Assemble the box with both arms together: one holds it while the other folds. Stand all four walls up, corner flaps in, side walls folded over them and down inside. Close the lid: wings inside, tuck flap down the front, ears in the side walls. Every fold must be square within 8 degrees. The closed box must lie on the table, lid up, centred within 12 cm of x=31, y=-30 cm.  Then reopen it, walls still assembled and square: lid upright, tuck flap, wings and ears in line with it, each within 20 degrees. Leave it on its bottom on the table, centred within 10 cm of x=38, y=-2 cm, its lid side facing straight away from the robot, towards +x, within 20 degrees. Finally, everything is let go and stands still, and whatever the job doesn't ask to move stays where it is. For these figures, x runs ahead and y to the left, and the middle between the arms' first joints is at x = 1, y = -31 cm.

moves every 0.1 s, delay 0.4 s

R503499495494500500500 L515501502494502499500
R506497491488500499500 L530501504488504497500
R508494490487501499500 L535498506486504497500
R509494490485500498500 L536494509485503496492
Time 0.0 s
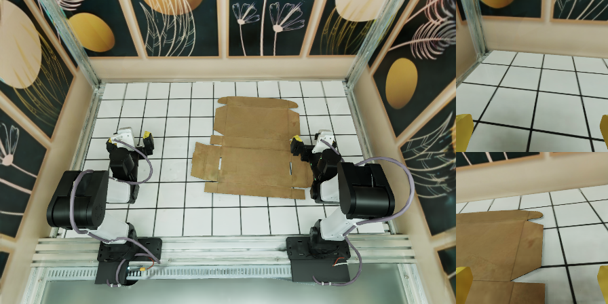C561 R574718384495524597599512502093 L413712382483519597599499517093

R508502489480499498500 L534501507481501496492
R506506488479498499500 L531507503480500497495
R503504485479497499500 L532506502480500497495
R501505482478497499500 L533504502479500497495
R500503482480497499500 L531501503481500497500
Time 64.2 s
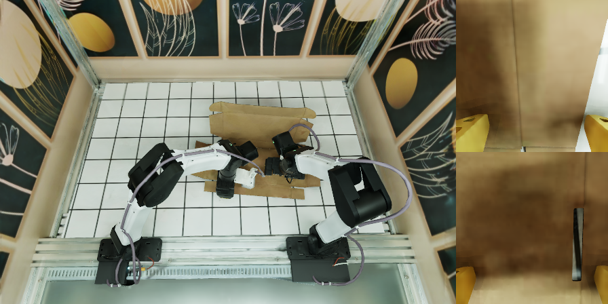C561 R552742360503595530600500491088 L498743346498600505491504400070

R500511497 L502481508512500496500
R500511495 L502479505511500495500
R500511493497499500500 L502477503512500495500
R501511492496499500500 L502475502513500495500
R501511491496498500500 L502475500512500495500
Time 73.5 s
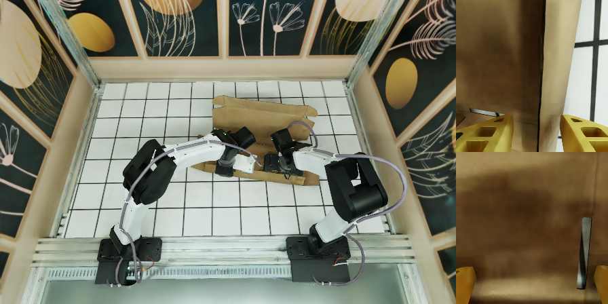C561 R551742364503595532600500490088 L498736361501598521487521403033

R501511492495498500500 L500500496
R501511492495498500500
R501511492495498500500
R501511492495498500500
R501511492495498500500
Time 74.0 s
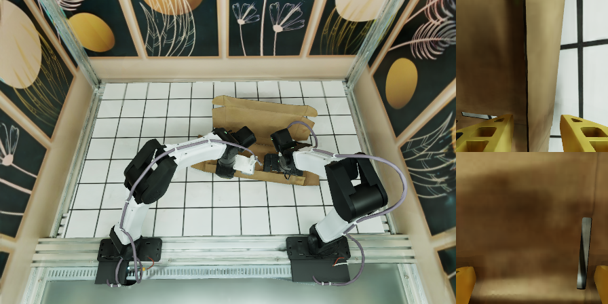C561 R551742364503595532600500490088 L498736359502599515486515402033

R501511492495498500500
R501511492495498500500
R501511492495498500500
R501511492495498500500
R501511492495498500500
R501511492495498500500
R501506494495498500500 L500500497494500501481
R501501496495498500500 L499500492487500502481
R500496498495498500500 L499501490485500502485
R500491499496498501500 L493503488486500503494
R502480496497500502486 L490503487489500503490
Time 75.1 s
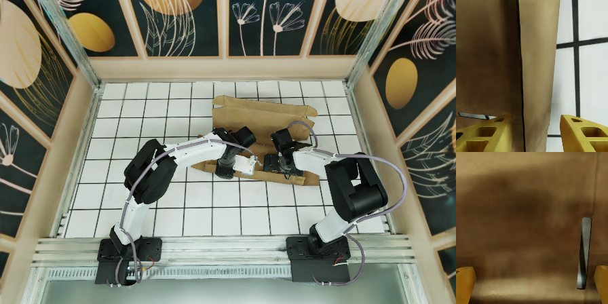C561 R551742364504595532600500490088 L499735359502599513485514402019

R504469492497502503486 L491503488492500503493
R505459490498503505482 L493504493495500503500
R505451489500504506490 L493504496497500503500
R510453489499503513480 L493504496497500503500
R515460487497501519485 L493503496497500503500
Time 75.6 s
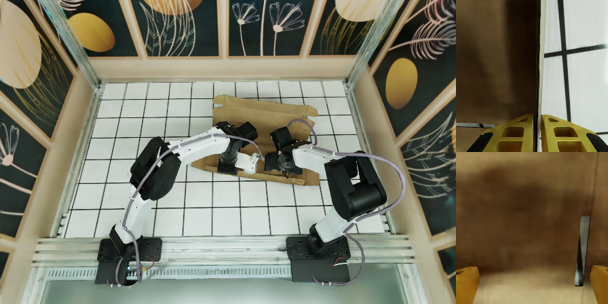C561 R552741363505596528599497490075 L500735357502600503485503401002

R520468486495499523477 L493504496497500503499
R518471485495495526484 L493503496498500503499
R512475487497491526477 L493503496498500503499
R507478489499490525484 L494503496498500503499
R502479491501489523492 L494503496498500503499
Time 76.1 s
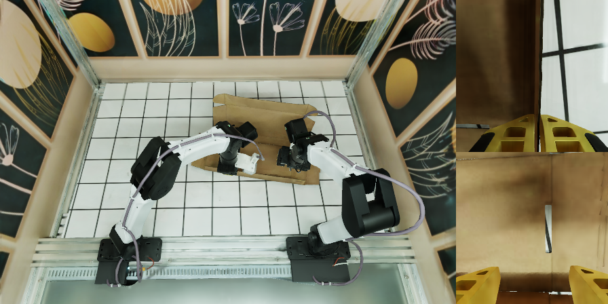C561 R560728362496596527598509480044 L500735357502600502485502401002

R495482493502490517500 L494503496498500502499
R494484495502491515487 L495503496
R495487495502492514487 L495503496
R498488496501494514494 L495503497
R500488496502495513500 L495503496
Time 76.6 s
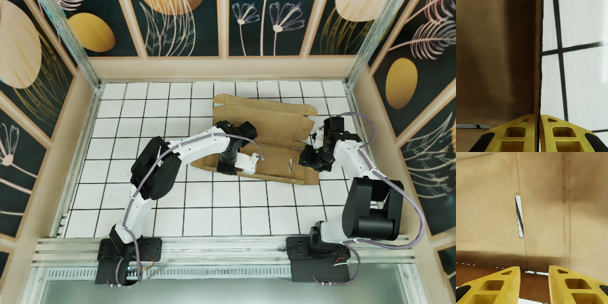C561 R569725359474594522593531480021 L500735357502600501485501401002

R498487497502494513500 L495503497
R498487497502495512500 L496503497
R498487497502495512500 L496503497
R495486498502496510500 L496503497
R493486498502496508500 L496503497
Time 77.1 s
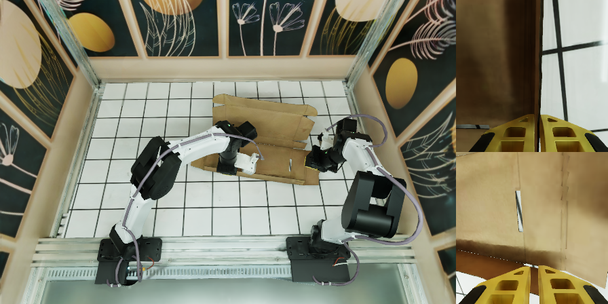C561 R572725357463591520590541483005 L500735357502600501485501401002

R491486499503496507500 L496503497
R492487499503497506500 L496503497
R492487498502498506500 L496503497
R492488498502498506500 L496503497
R494488499502498505500 L496503497
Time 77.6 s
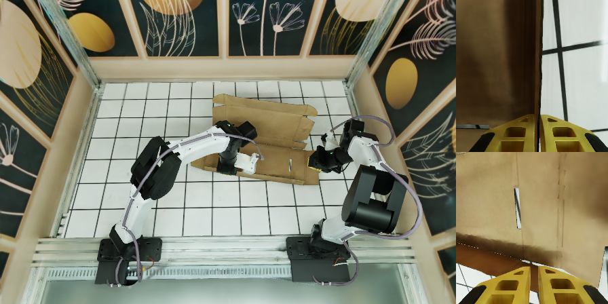C561 R573725357459589519588544485005 L500735357501600501485501401002

R496491500502499504500 L496503497
R498493500 L496503497
R499496500 L496503497
R500497500 L496503497
R500498501 L496503497
